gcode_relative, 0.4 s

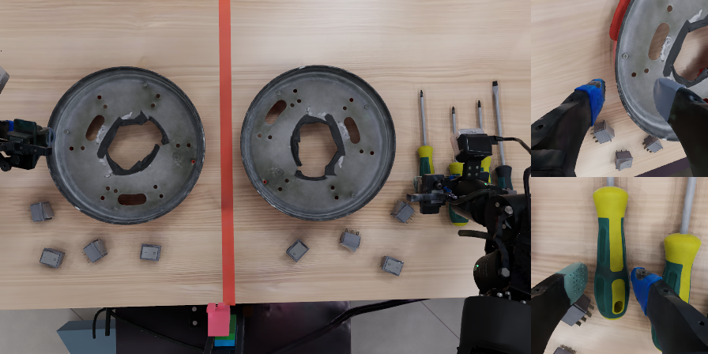R 280 -338 28, 21 18 -96, 2 -98 -18, 38. L 365 261 114, 20 -27 -94, -20 -95 23, 39. Camera 296 -39 808, 0 -4 -100, -2 -100 4

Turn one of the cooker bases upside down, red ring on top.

T1 G91 G1 X-1.9 Y12.3 Z45.9 A0.1 B-0.1 C-0.3 S37.6
T2 G91 G1 X0.0 Y0.0 Z0.0 A0.0 B0.0 C0.0 S37.6
